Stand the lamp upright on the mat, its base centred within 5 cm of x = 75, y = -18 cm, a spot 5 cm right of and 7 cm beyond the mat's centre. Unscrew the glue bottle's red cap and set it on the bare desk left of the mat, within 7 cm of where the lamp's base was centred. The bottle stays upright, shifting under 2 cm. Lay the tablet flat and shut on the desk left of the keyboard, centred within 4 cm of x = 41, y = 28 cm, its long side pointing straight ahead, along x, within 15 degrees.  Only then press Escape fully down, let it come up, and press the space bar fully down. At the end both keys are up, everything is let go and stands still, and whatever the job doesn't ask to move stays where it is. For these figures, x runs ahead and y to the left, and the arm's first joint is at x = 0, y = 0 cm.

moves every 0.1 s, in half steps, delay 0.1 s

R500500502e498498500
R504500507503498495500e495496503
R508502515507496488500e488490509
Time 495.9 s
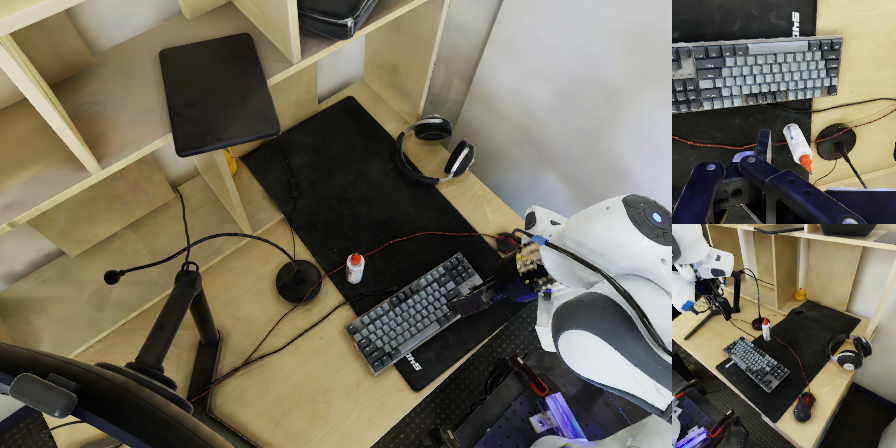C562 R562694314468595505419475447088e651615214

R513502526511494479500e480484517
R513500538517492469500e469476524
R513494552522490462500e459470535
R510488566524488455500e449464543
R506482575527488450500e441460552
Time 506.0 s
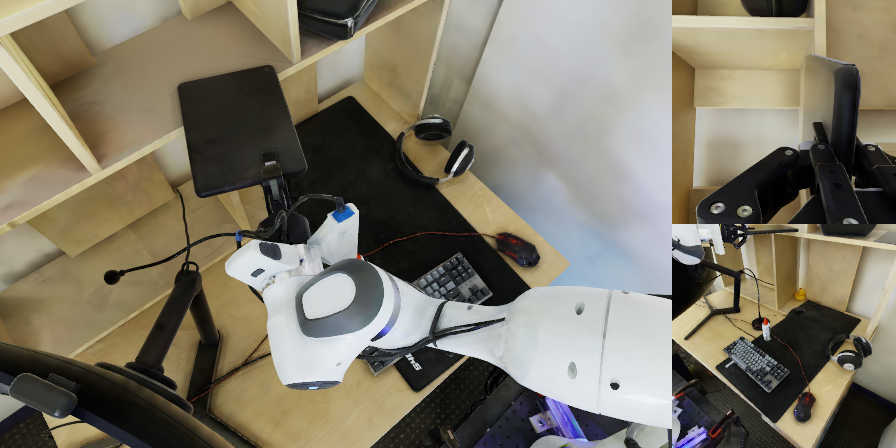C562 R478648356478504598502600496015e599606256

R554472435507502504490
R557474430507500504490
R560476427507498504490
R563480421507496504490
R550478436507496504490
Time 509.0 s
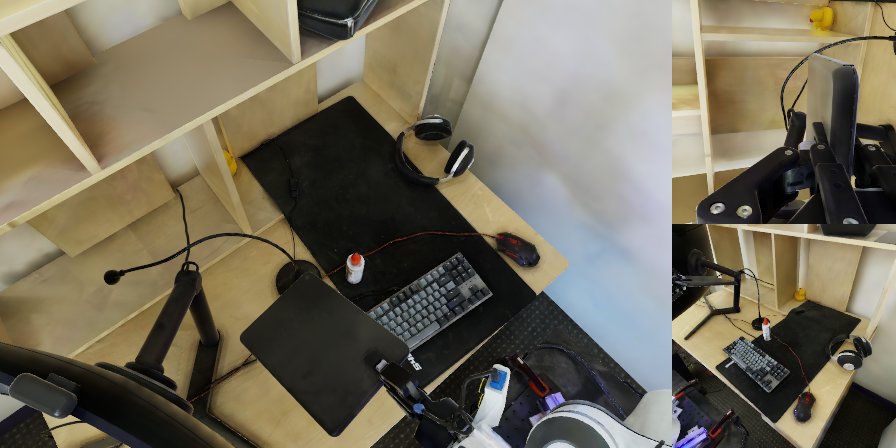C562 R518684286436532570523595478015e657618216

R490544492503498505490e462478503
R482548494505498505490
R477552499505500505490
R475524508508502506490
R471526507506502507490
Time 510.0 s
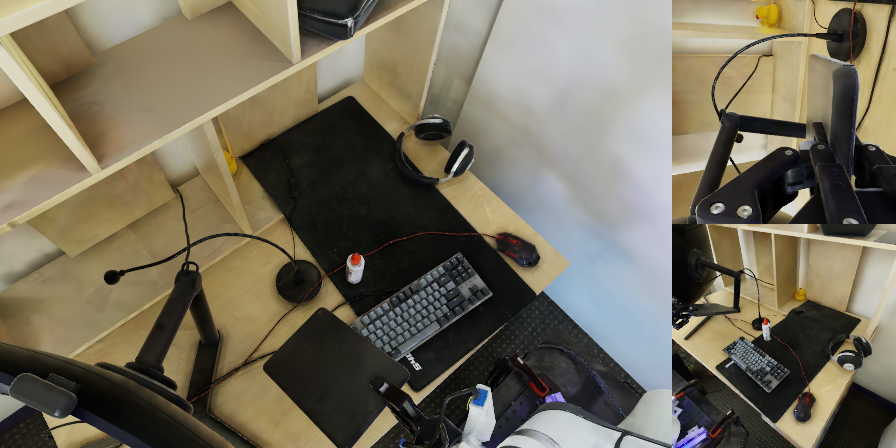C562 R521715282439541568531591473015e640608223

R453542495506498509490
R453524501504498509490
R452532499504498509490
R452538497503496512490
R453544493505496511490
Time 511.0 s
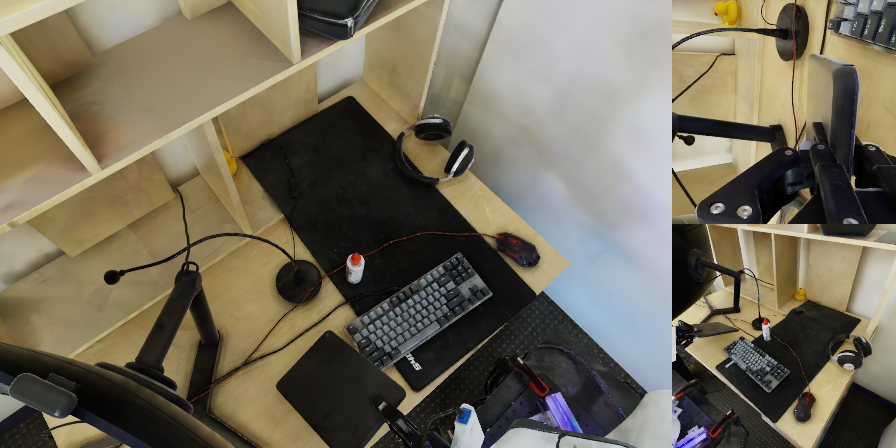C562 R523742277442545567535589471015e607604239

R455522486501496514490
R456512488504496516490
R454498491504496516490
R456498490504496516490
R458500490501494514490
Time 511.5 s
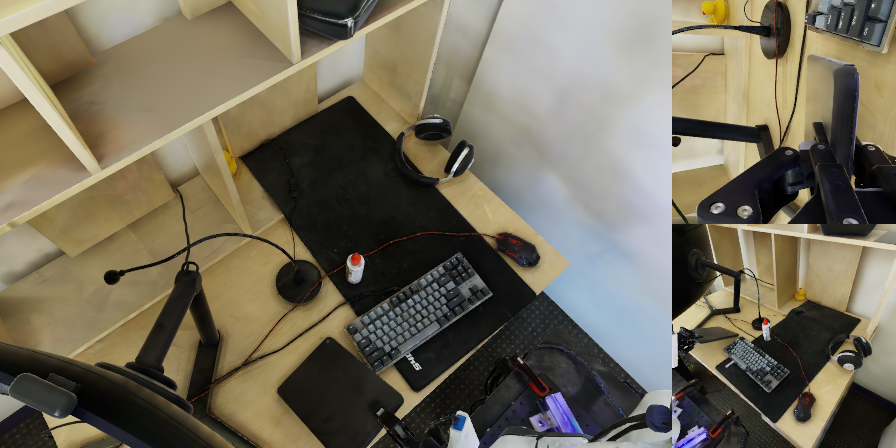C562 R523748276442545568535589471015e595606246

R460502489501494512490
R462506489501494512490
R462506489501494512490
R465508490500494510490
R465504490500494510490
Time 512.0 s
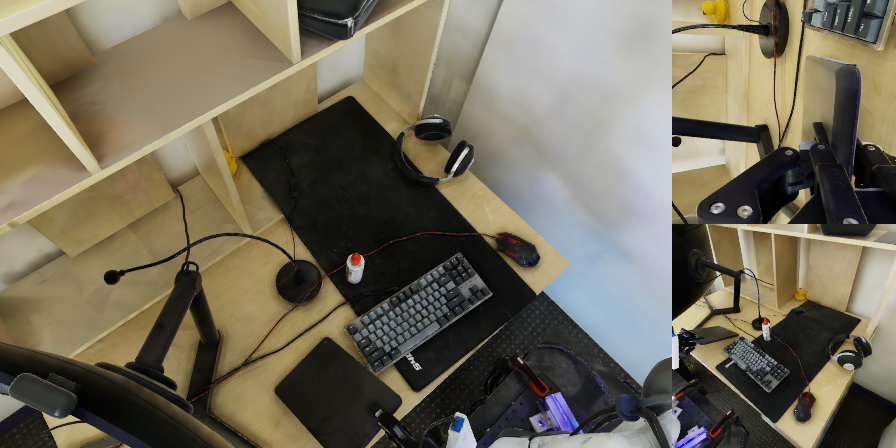C562 R523750276442544568533590471015e591608248

R465498490500494510490
R465494490500494510490
R465492492500494510490
R465492492500494510490
R465492492500494510490
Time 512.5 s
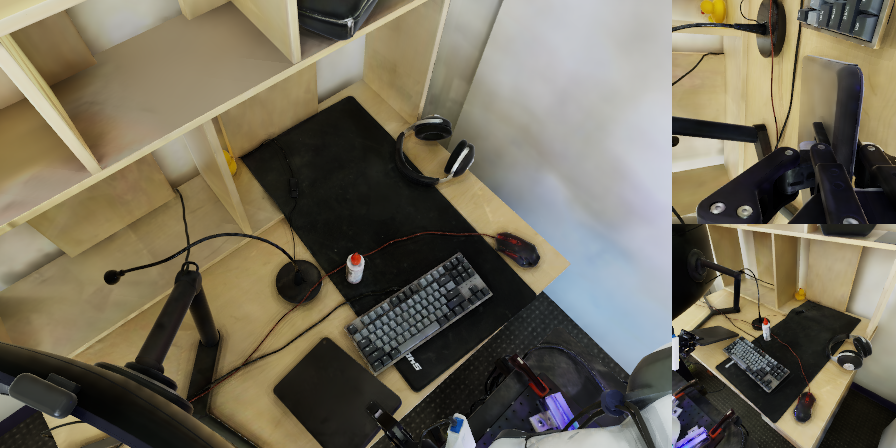C562 R522751275441544568534590471015e589608250

R469492493500496510490
R479492497501498506490
R488494501
R494494501
R500494502
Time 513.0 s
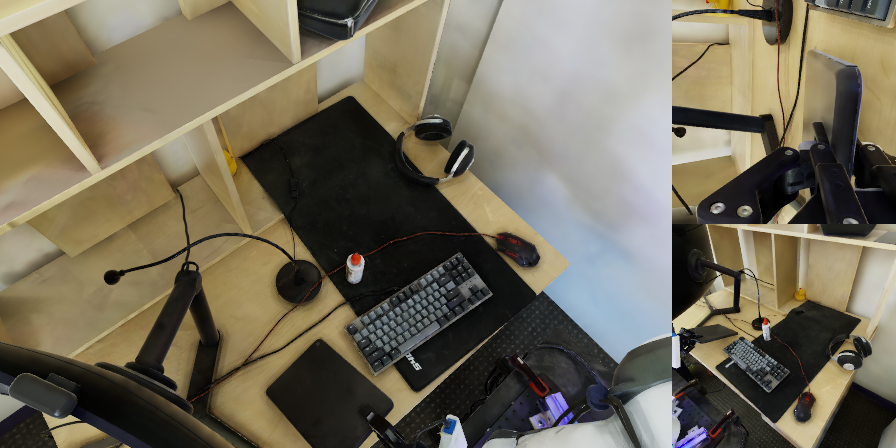C562 R518751274438542567531591472015e587610251

R502494501
R502494501
R502494501500500502532
R502494501500500502532
R502494501500500502531
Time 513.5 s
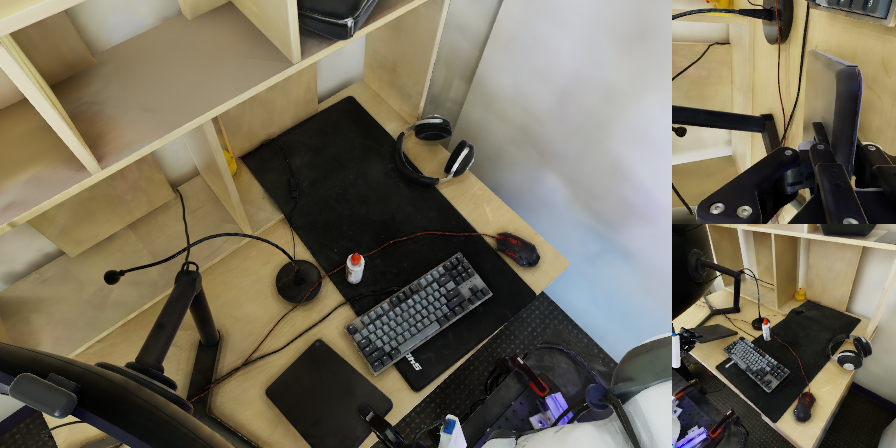C562 R517750274438541567530591473025e587610251

R504498501500500500522
R506500501500500498512
R506502501
R506502501
R506502501
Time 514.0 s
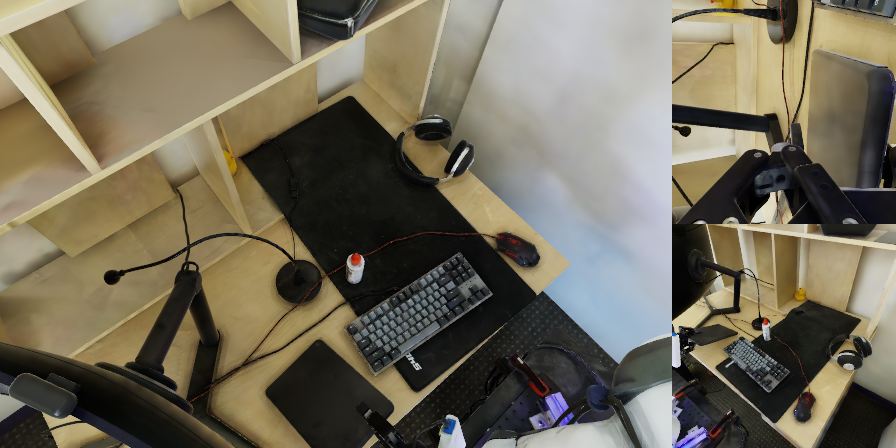C562 R517750275438540567530592473047e587609251

R506502501
R506502499
R504502499
hold
hold
R501508498498500499500
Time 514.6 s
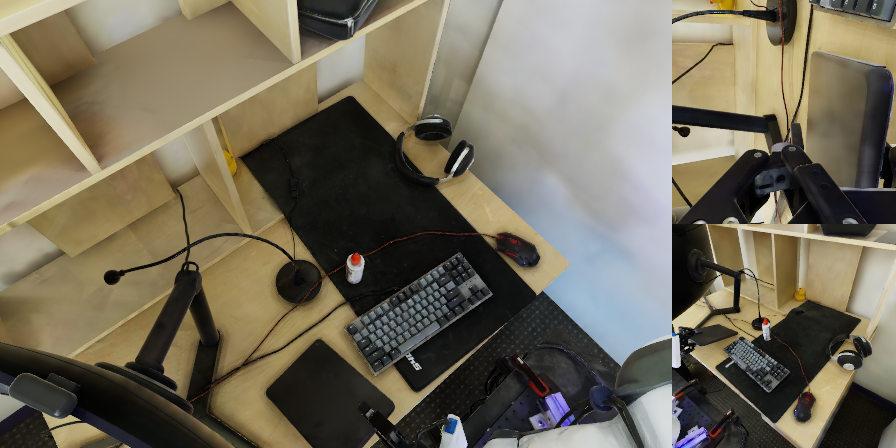C562 R518750275438541567530591473047e587609251

R503512495496500499500
R506528490493500496500
R509542487488500495500
R512556483484500492500
R514568480481500490500
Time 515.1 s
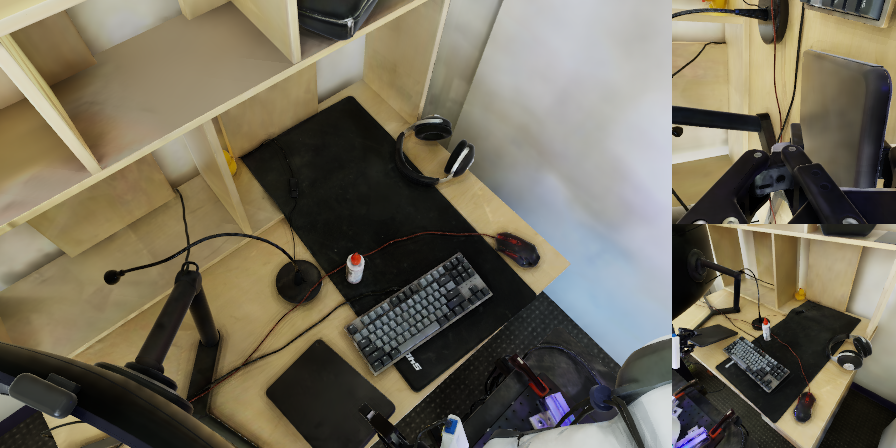C562 R519753273438544565532590470047e587610251

R514572480479502489500
R512574483478502487500
R510570481480502486500
R506566482482502486500
R509554477485502489500
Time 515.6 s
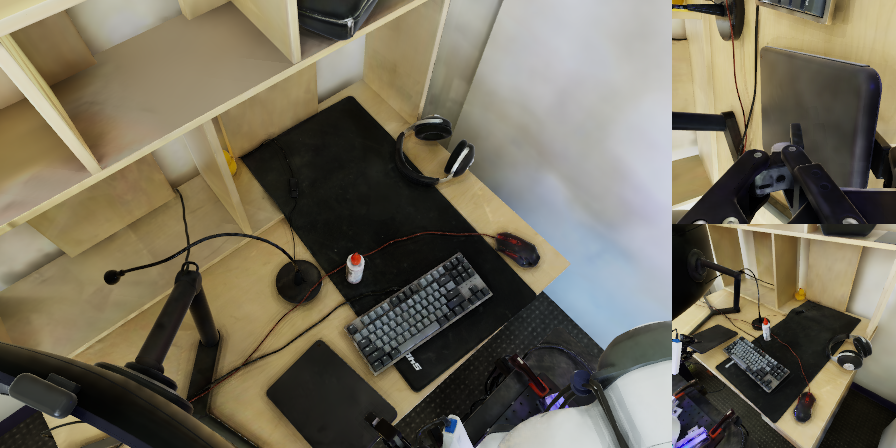C562 R523762269442555559539583461047e584611255

R510546475487502491500
R514534472492502494500
R517524469495502497500
R515504470
R516486473
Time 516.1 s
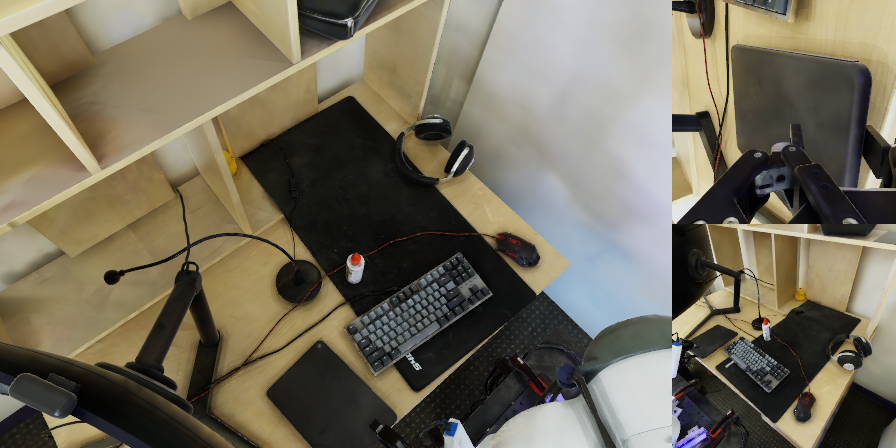C562 R526766265444560556543580458047e583612255

R508462484
R504440493
R503442497
R505448503
R507468504
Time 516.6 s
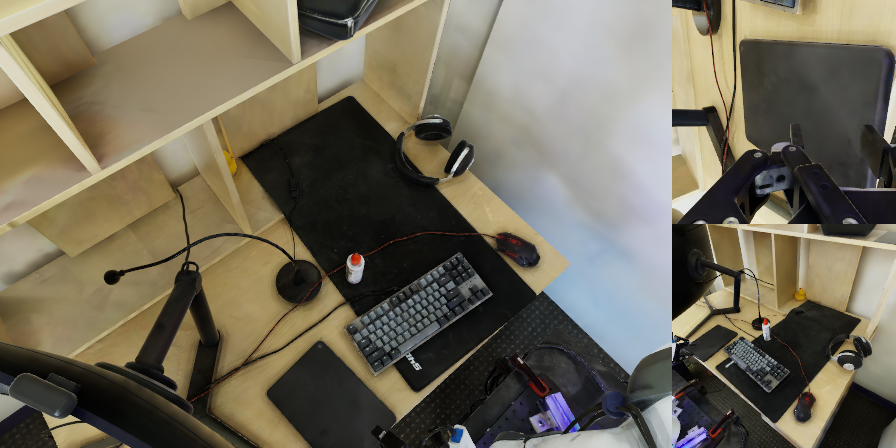C562 R526758263443560556541580457047e591608248

R509486502
R510500500
R509508496499502494500
R507512494499504494500
R505512495499504494500
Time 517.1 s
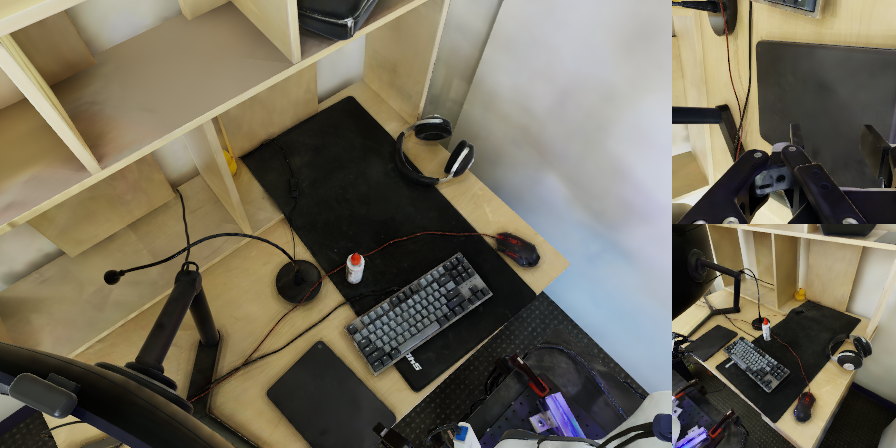C562 R527755264443559557541581458047e597605244

R502510493
R500510492
R496508493
R496508493
R495506495
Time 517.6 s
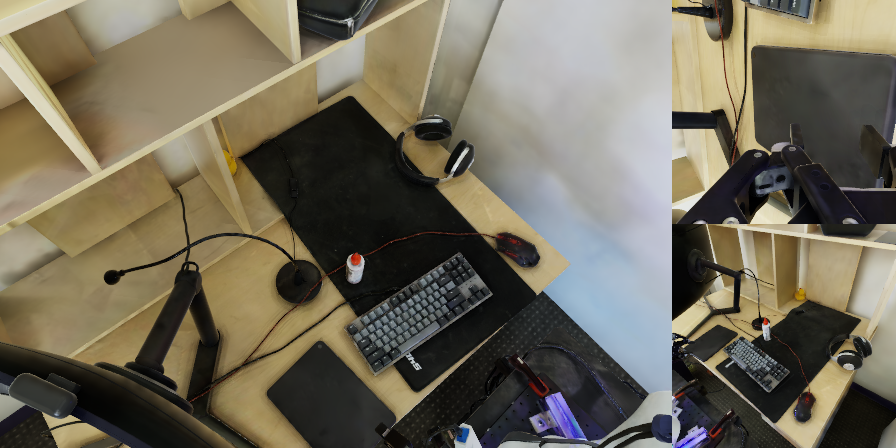C562 R528756264444560557542580457047e597606244

R495504497
hold
hold
R499498504
R501498506
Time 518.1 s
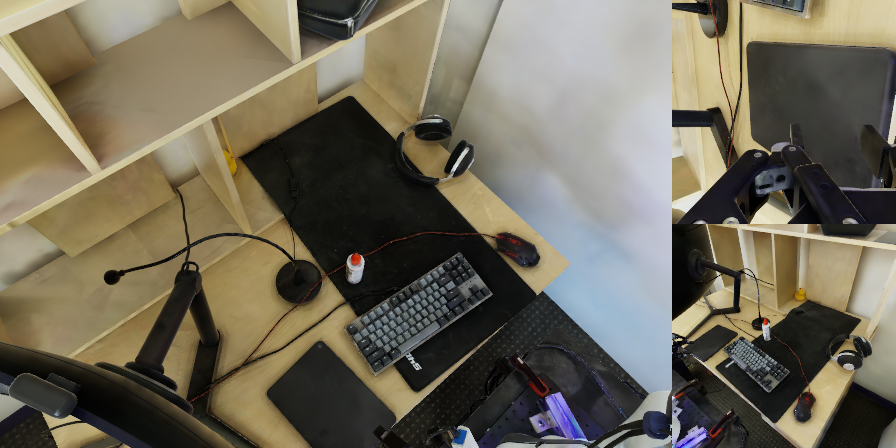C562 R527757263445561557542579456047e596606245

R501498506
R501498506
R501498506
R501498504
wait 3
R496492509499502502500
R494486518497506503500
R483466541491516506500
R472448562486526510500
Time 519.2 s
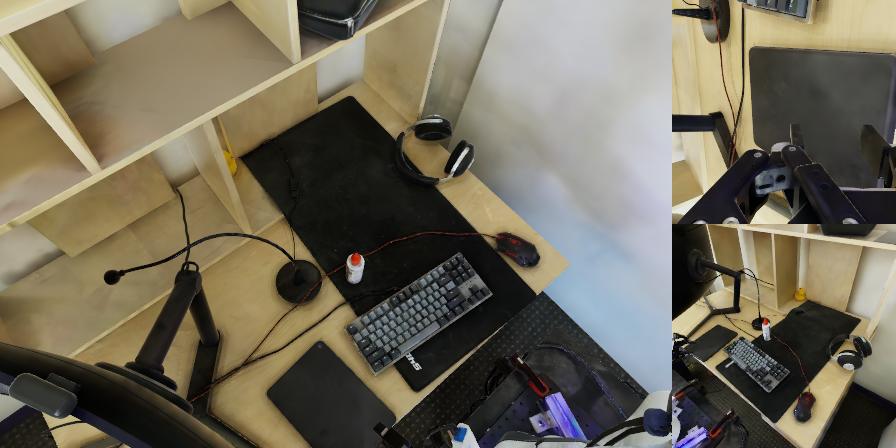C562 R527756266446560559540580455047e598605245

R463428583479536513500
R456414597475542516500
R457418595475542516500
R459426586478540518500
R468446561481530515500
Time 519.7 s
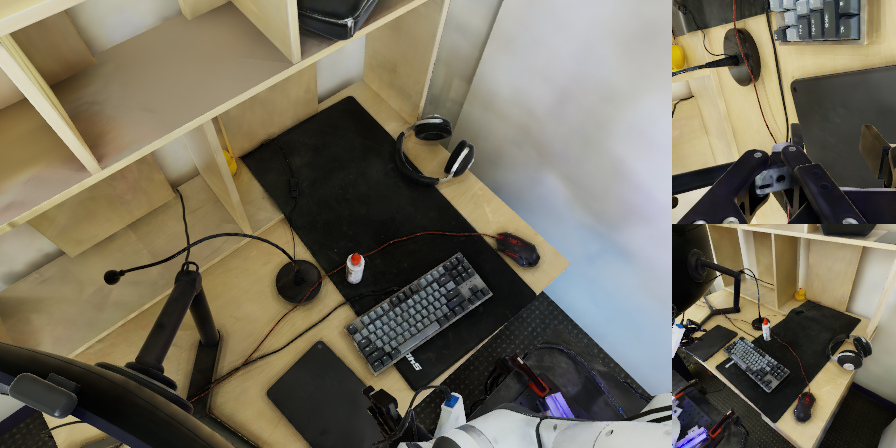C562 R520744282455563564521577439047e605604243

R468462555481532517500
R464472556480536519500
R459482558479540522500
R452492557478544526500
R450502556478546528500
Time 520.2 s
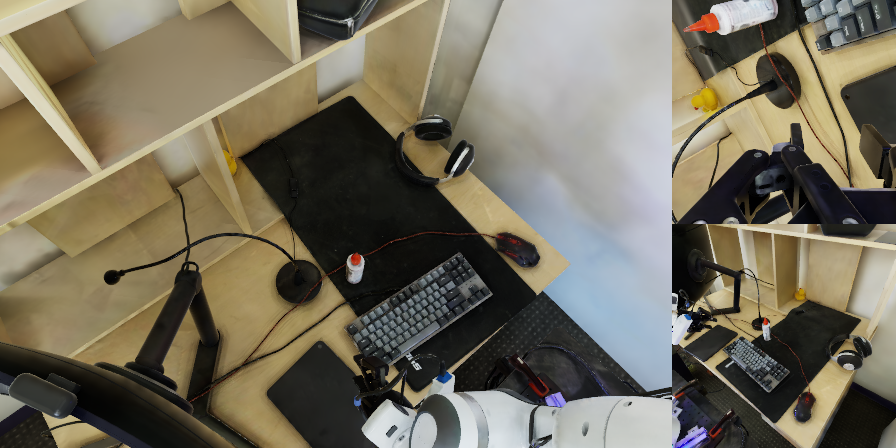C562 R513735295464563569493572431047e606604245

R448508558478548528500
R447510560480548528500
R445510563482550529500
R445510563482550529500
R445510561482550529500
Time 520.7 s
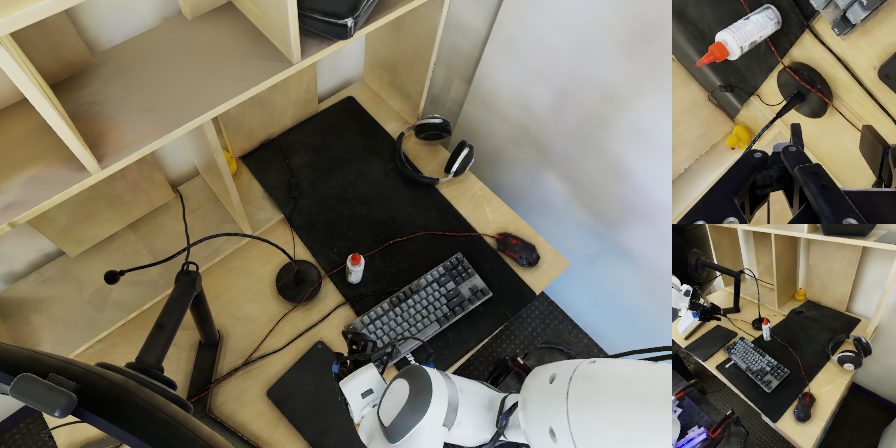C562 R506734307474565572461561431047e599605253

R443508561482550529500
R443508561483550531500
R441506562483548531500
R443508563483548531500
R443506563483550531500
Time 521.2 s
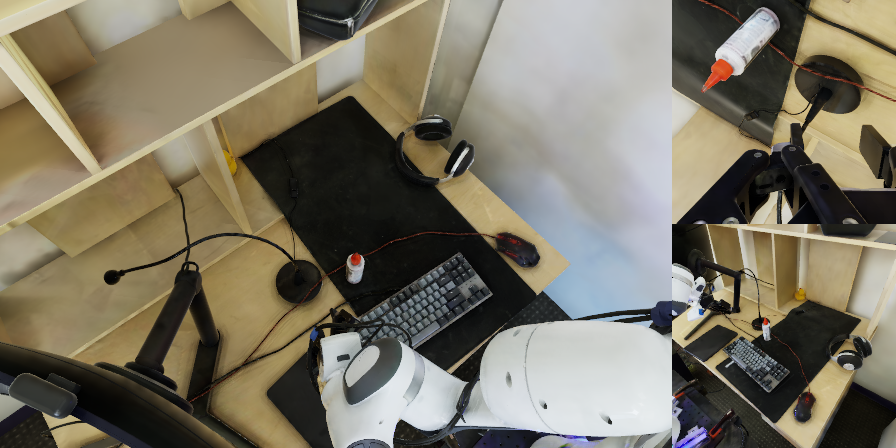C562 R497734319485568572432545443047e592609262

R442506564485550530500
R439504562485550530500
R441504560485548530500
R453506542489536523500
R458506539491532521500
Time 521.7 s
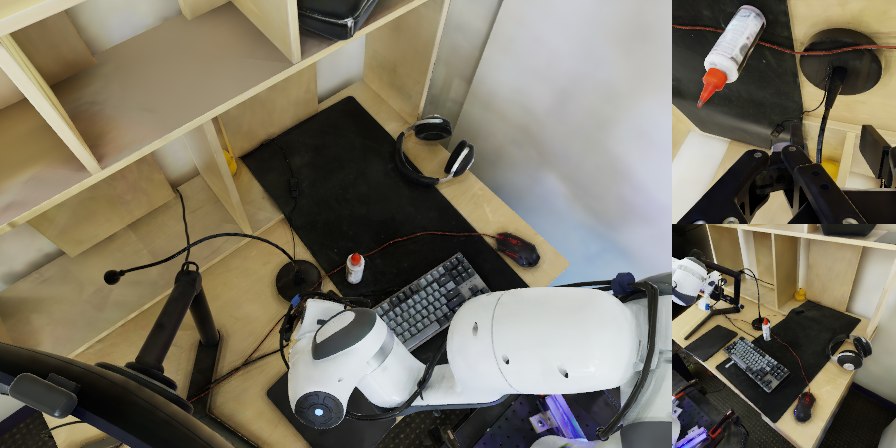C562 R489733330494572569412528462047e586614269

R463506534490530519500
R463502534490530519500
R468500528493524514500
R471500524495522514500
R474502519495520512500
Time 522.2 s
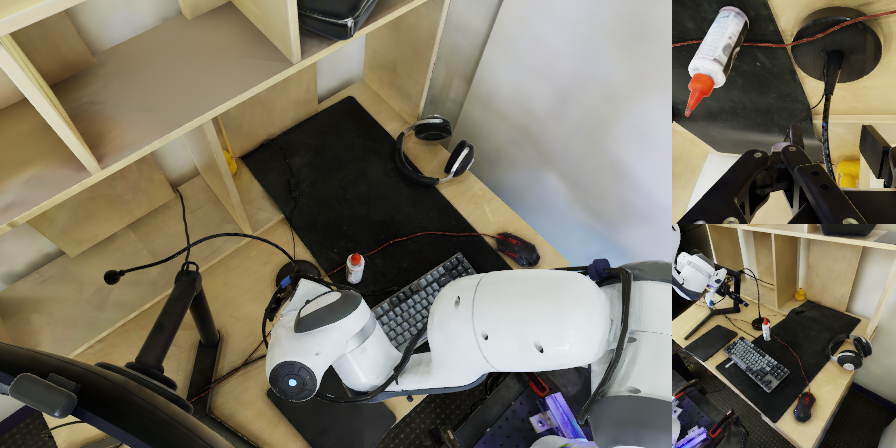C562 R485734335498575566405520475047e582617273

R478502518495518512500
R478500518495516512500
R479498515497514511500
R481498515496514509500
R482498513496514509500
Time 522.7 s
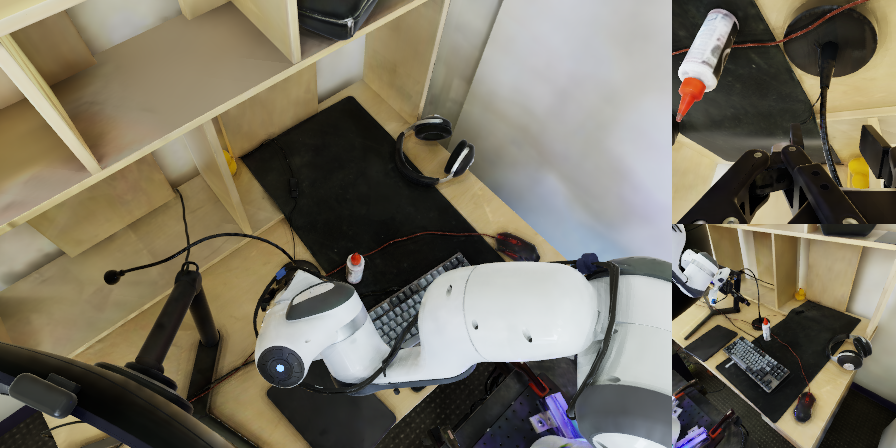C562 R483734338499576565403515481047e581619275

R484498510498512507500
R487500507498508507500
R489500505499506506500
R492500502499506504500
R492498502499506504500
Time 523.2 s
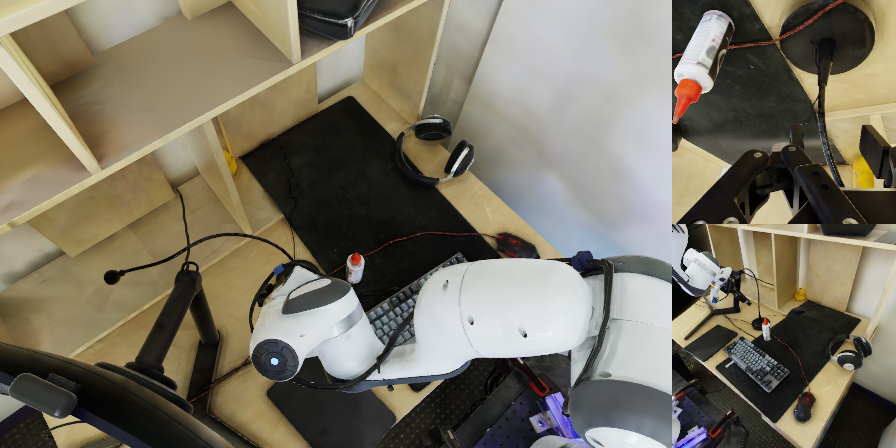C562 R482734339500577564402514484047e580620276

R492498502499506504500
R492498500
R494500499
R495500497
R497500497
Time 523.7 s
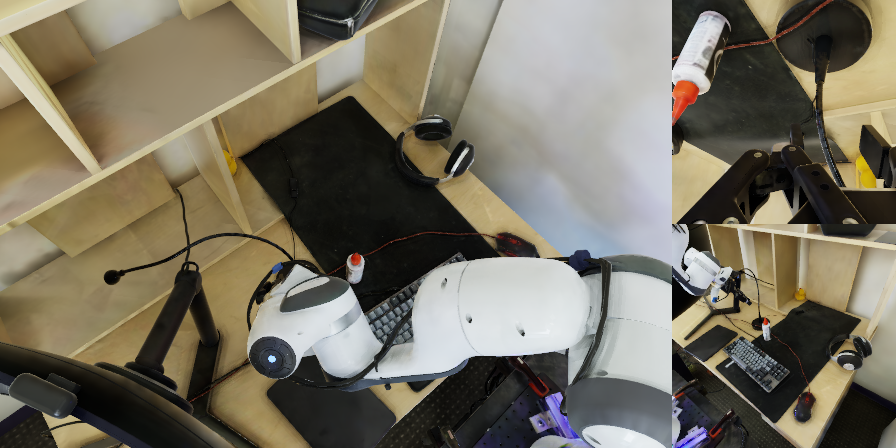C562 R481734340500577564402512487047e579620277

hold
hold
hold
hold
R502508508
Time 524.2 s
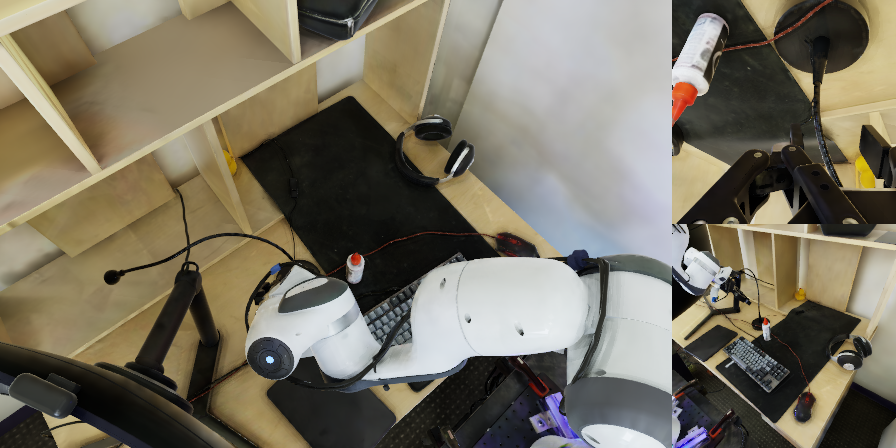C562 R481734339501577564402512487047e579621277

R501518514
R499538531
R496550542
R491550546
R489548546503496503500
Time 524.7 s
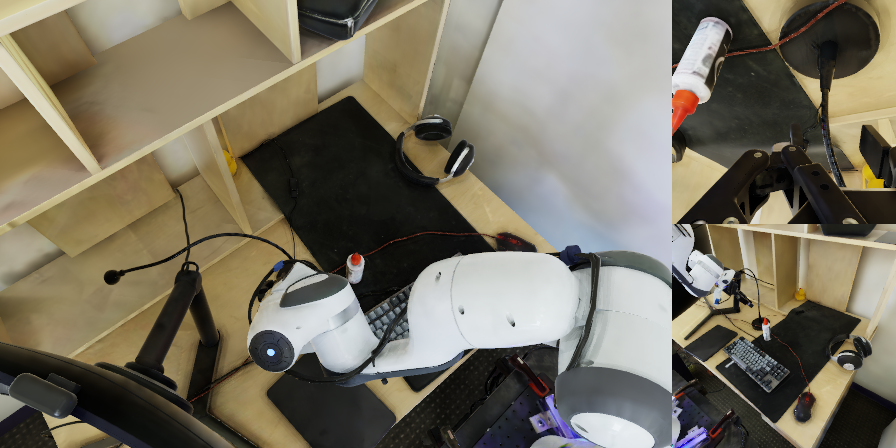C562 R482739343503578563401513489047e578623280

R485542539503494503500
R483534533503494505500
R482528529501492506500
R483522525501492506500
R485518522501492506500
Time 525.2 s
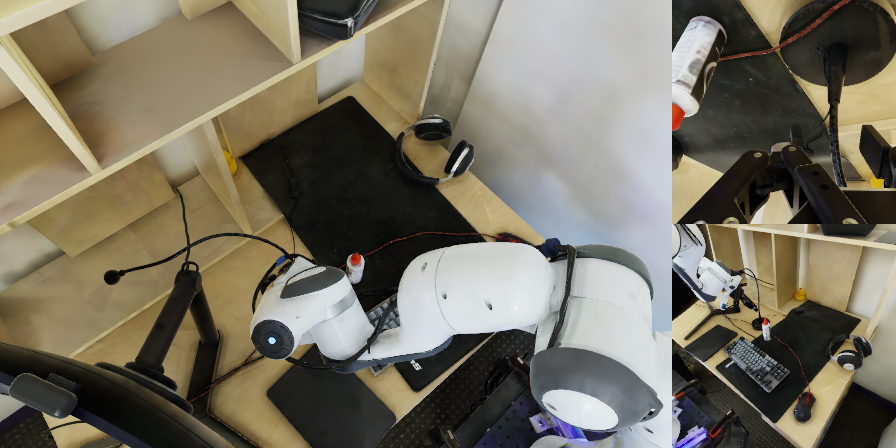C562 R482746348503578563401513489047e575628284

R486516520503494503500
R486516520503494503500
R486516518503494503500
R488514517503492503500
R487508514503492505500
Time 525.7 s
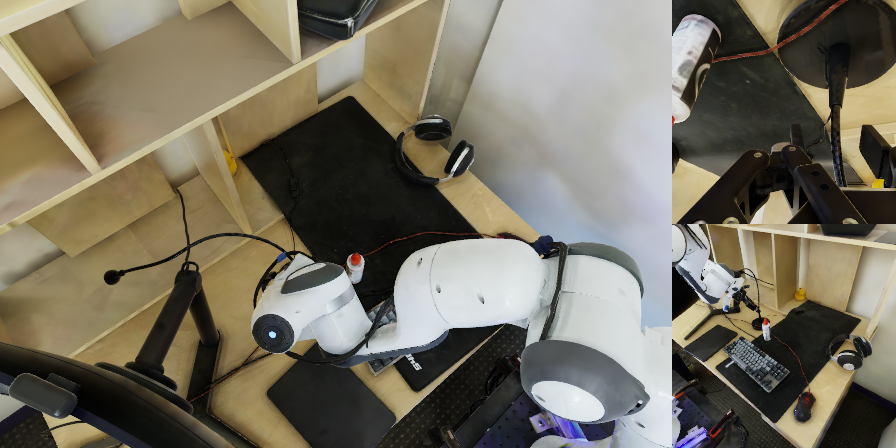C562 R482748351504578563401513489047e574630286

R488504509503492505500
R487502507503492505500
R489500507503494503500
R489502507503494503500
R491502504501494504500
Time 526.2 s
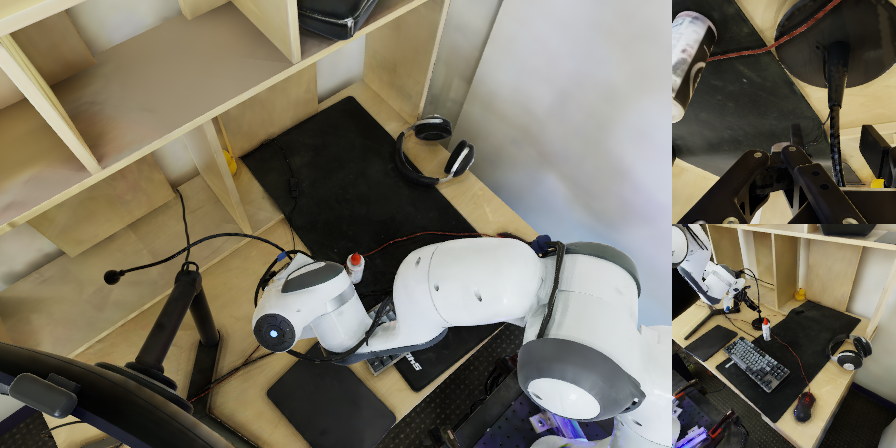C562 R481749352502577563402513488047e574630286

R492502502
hold
hold
hold
hold
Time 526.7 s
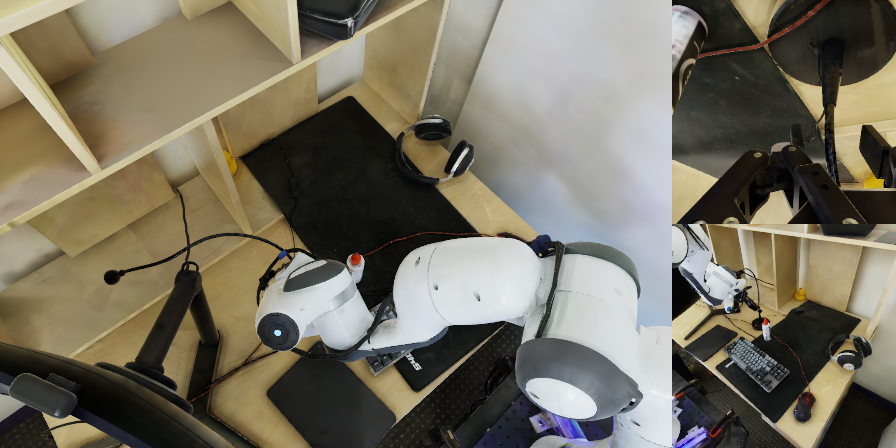C562 R480749352500577563402511486047e574631286

hold
R504498501
R504498501
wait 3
R502498500500500500460
R502498500500500500460
R502498500500500500460
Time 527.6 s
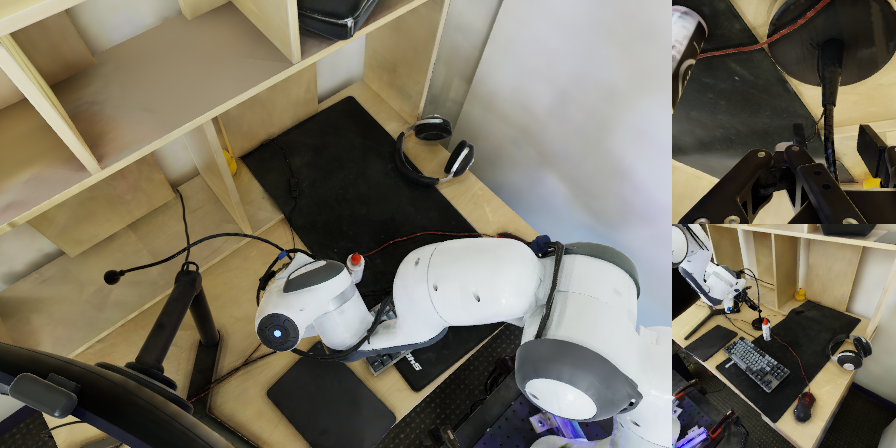C562 R480749352500577563402511486033e573631286

R502498500500500500467
R502498500500500500477
R502498500500500500486
R501498498500500500492
R501498498500500500492
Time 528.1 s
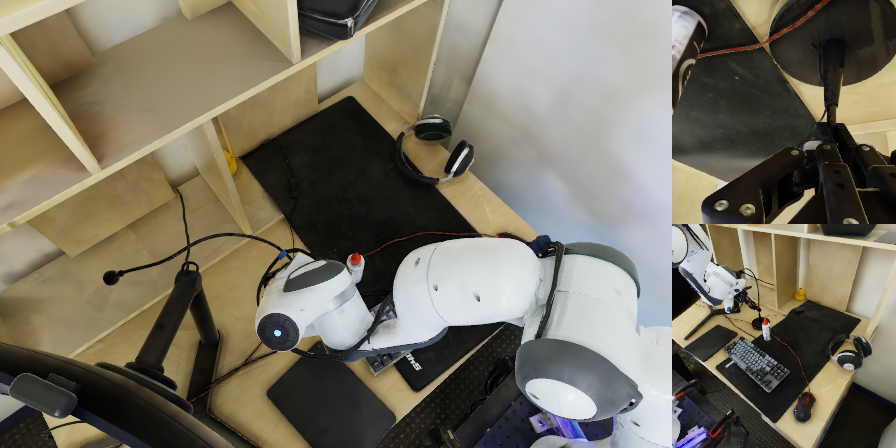C562 R480749352500577563402511486008e574631286

R501498498500500500492
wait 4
R500494502
R497492505
R492480516
R487470530
R488460550501500504492
R488450569499500506492
R498442583498498511492
R508438593498498511492
R528438590500496510492
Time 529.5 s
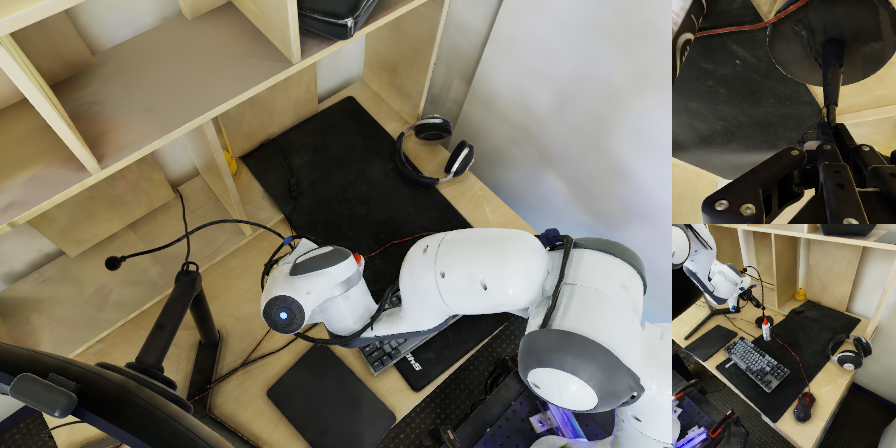C562 R482746361497578563401507487008e577630289

R541438585500496510492
R534446564502494508492
R544450555501492506492
R554454551503490503492
R553454549505490503492
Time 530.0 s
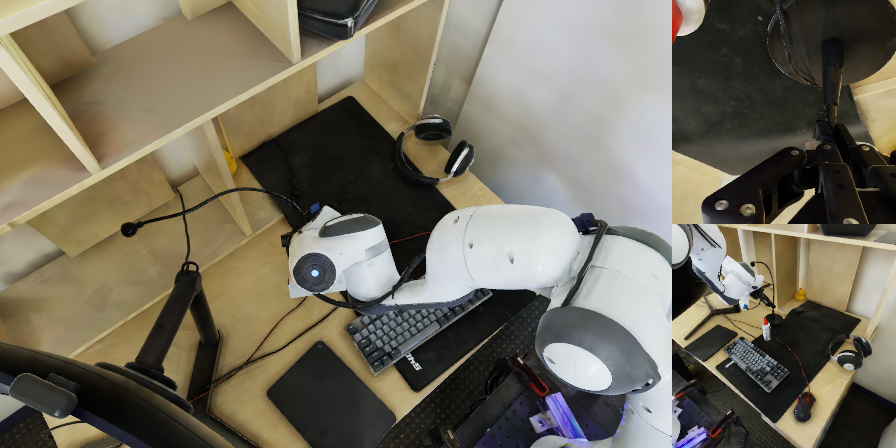C562 R490742374492579561401501485008e584628292

R561454557505488503492
R567456562505486503492
R562456561504486501492
R565460564504484501492
R564462567506484501492
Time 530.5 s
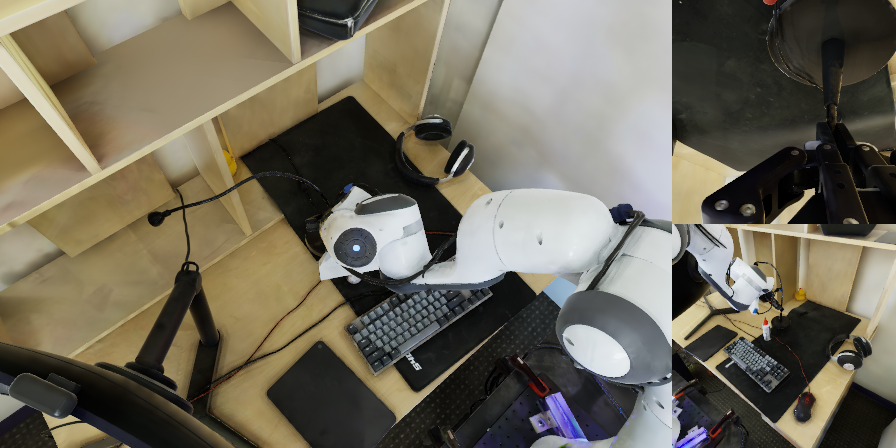C562 R503740383487579560402500479008e591625294

R559464566506482501492
R558466570506480499492
R557468573508480498492
R550468568508480498492
R549474572507478496492
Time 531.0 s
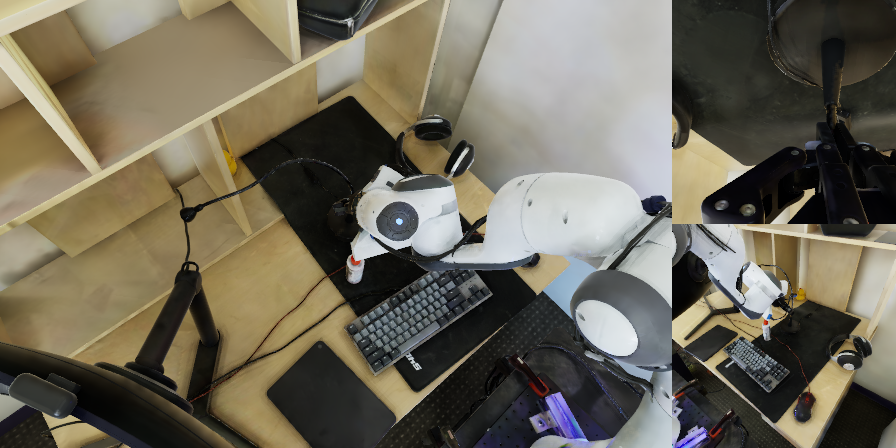C562 R517739394482579559405501469008e597625297

R546480577509476494492
R534484572507478494492
R532490581509478494492
R528492588509476494492
R516490583509480496492
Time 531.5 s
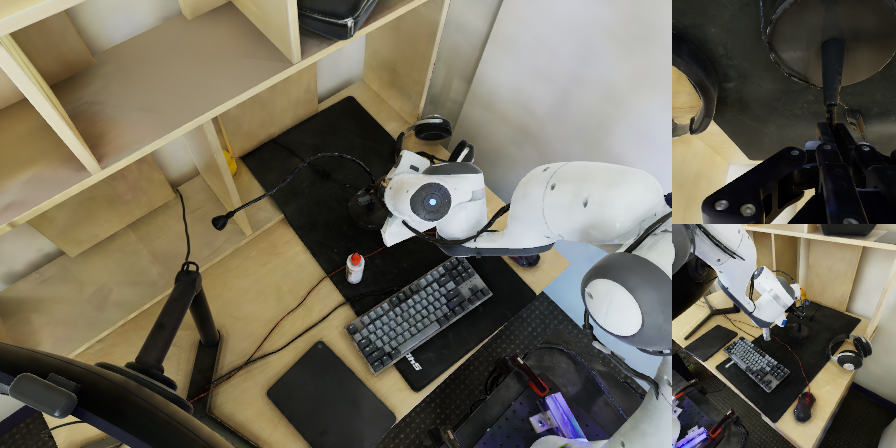C562 R528740402480579558409507459008e602626300

R511494580508482498492
R506498575508484500492
R495494563508488500492
R489500554507492502492
R483504547507494502492
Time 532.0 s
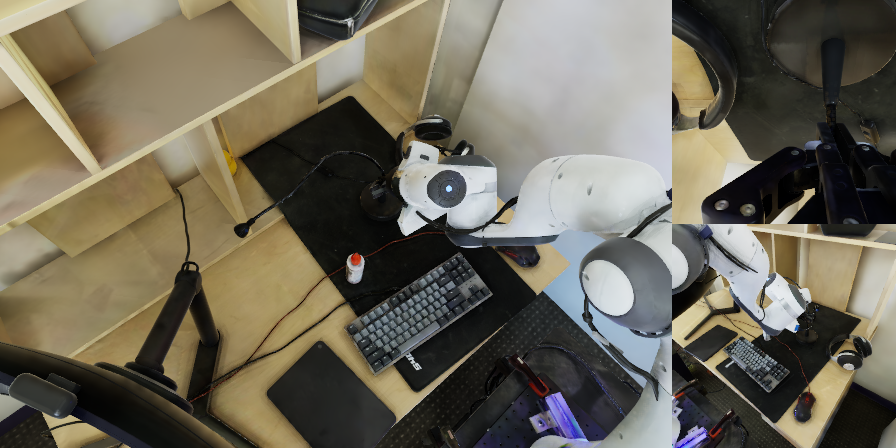C562 R534744410478579557413511451008e605630305

R481498542507494502492
R481498540507494502492
R480496538509496504492
R480494538509496504492
R480496538509498504492
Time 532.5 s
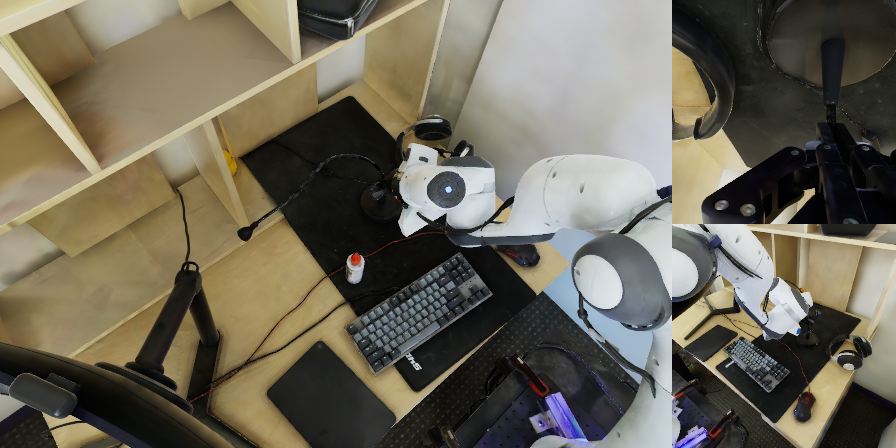C562 R534748410477579556414511449008e605633307

R482500535507498502492
R481506533507500502492
R483506531
R485506530
R484506529
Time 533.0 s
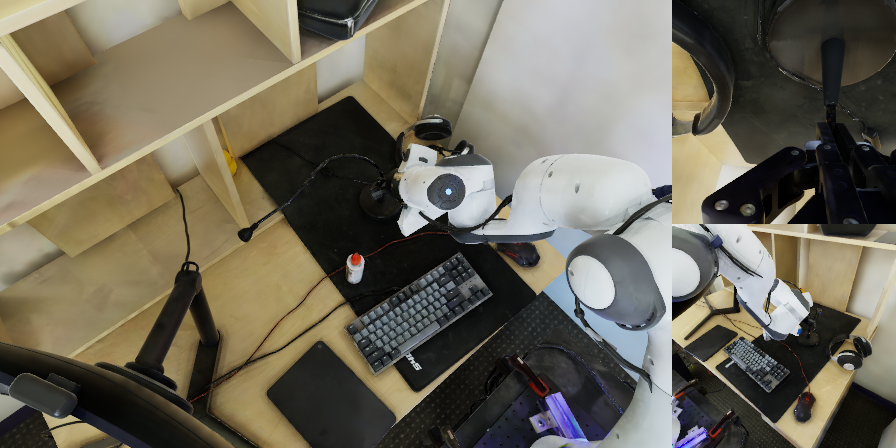C562 R534748411476578558414511449008e604634308

R486506528
R486506528
R486506528
R488506526
R491506521
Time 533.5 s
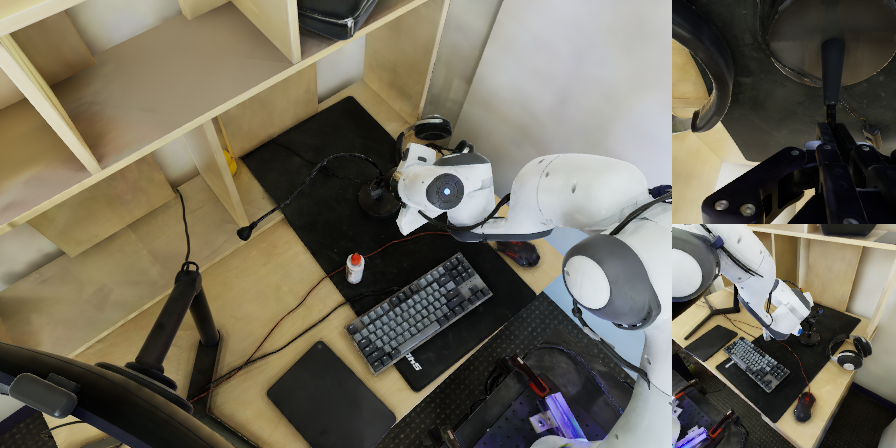C562 R532748413476577559415512449008e603635308

R495506514
R498506509
R499506504
R499506504
R501506504
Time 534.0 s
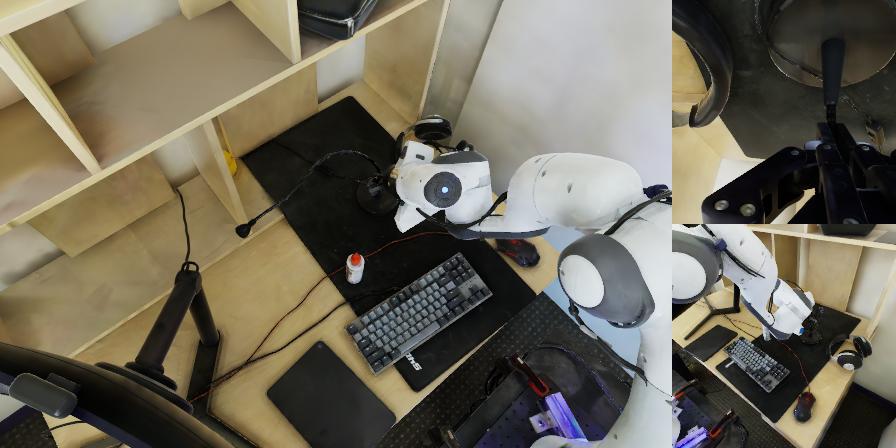C562 R532748415475577559415512449008e602636309

R500506502
R500506502
R500506500
R500506500
R502506500498500500538
R502506500498500500538
